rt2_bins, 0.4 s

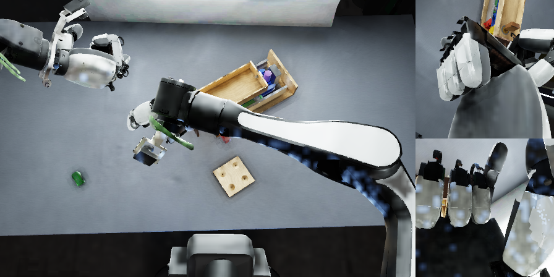R 410 172 153, 26 87 -42, -31 49 81, 26, tips 38 98 69, 40 48 75, 25 72 4, 39 72 -9, 55 69 -26. L 581 251 202, 60 15 -79, -40 -79 -46, 89, tips 21 -129 72, 28 -14 77, 17 -69 6, 32 -69 -7, 46 -70 -20. Camera 155 8 867, 29 2 -96, 0 -100 -2

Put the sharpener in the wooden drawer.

0 117 159 126 154 163 95 165 128 129 128 128 127 128 128 128 128 128 128 128 128 128 128 128 128 128 128 128 128 7 128 128 128 128 128 128 128 128 128 128 128 128 128 128 128
